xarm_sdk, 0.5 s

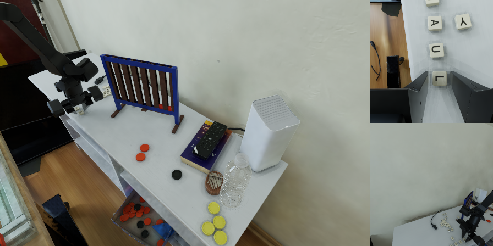R 343 184 18, 0 40 -92, 100 -8 -4, 28. Camera 192 -578 567, 50 51 -70, 70 -71 -1
arm.set_servo_cartesian([343.1, 183.5, 17.5, -177.7, -23.3, 84.3])
arm.set_gripper_position(280)

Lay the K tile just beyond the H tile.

arm.set_servo_cartesian([407.0, 227.6, 58.7, -177.7, -26.3, 58.7])
arm.set_gripper_position(277)
